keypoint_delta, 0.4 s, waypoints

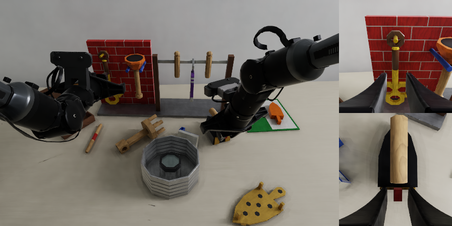R 135 408 425, -10 94 32, 95 -1 32, 25. L -186 292 518, 5 19 98, 100 1 -6, 23. Camera 452, -1 62 78, 100 2 0

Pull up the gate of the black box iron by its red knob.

R500500500519500507481500494 L500500500505501500496500500
